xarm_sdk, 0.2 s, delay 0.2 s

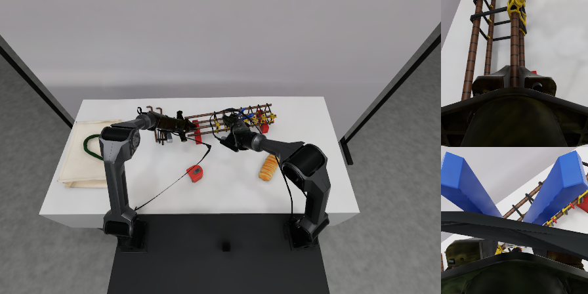R 439 -75 205, 80 4 -60, -30 -83 -46, 43. L 467 116 110, 32 -66 -68, -95 -19 -26, 12. Camera -161 3 1003, 51 -1 -86, -1 -100 1
right.set_servo_cartesian([439.0, -75.0, 205.0, -142.3, -40.9, -46.7])
right.set_gripper_position(368)
left.set_servo_cartesian([467.4, 115.7, 109.6, -159.0, -43.4, -93.5])
left.set_gripper_position(102)

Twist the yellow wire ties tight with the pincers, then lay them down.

right.set_servo_cartesian([434.7, -85.0, 198.3, -135.6, -26.4, -66.5])
right.set_gripper_position(0)
left.set_servo_cartesian([467.2, 115.7, 109.6, -159.0, -43.4, -93.5])
left.set_gripper_position(0)
